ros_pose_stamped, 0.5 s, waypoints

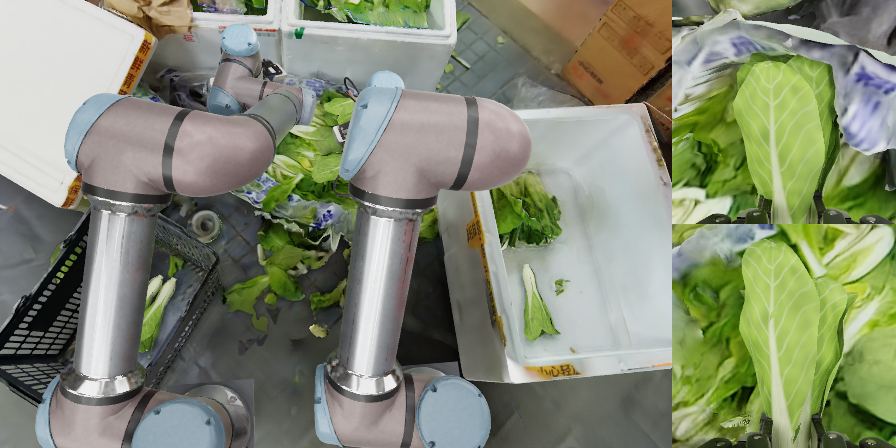R 618 -149 138, -3 10 -99, 96 28 1, 28. L 754 114 137, 0 0 -100, 100 7 0, 28. Camera 72 3 1272, 31 -7 -95, -8 -100 5
right_pose: {position: {x: 0.6181, y: -0.1494, z: 0.1376}, orientation: {x: -0.598, y: -0.799, z: -0.034, w: 0.041}}
right_gripper: {position: 0.0275}
left_pose: {position: {x: 0.7543, y: 0.1139, z: 0.1371}, orientation: {x: -0.684, y: -0.730, z: 0.001, w: 0.000}}
left_gripper: {position: 0.0281}

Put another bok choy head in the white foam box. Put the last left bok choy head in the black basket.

right_pose: {position: {x: 0.5931, y: -0.1619, z: 0.2243}, orientation: {x: -0.598, y: -0.799, z: -0.034, w: 0.042}}
right_gripper: {position: 0.0272}
left_pose: {position: {x: 0.7100, y: 0.1219, z: 0.2253}, orientation: {x: -0.683, y: -0.730, z: 0.002, w: 0.001}}
left_gripper: {position: 0.0272}
